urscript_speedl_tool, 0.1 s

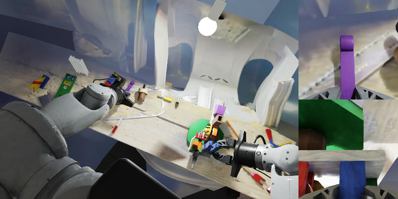R 222 875 129, -67 70 23, -33 0 -94, 22. L -95 960 369, 31 84 45, 83 -1 -56, 11. Camera 972, 0 94 33, 100 0 0

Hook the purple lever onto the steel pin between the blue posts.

speedl(in_tool([0.000, 0.000, 0.000, 0.00, 0.00, 0.00]), a=5) # right
rq_move(255) # right
speedl(in_tool([0.034, -0.005, -0.051, 0.00, 0.00, 0.00]), a=5) # left
rq_move(255) # left
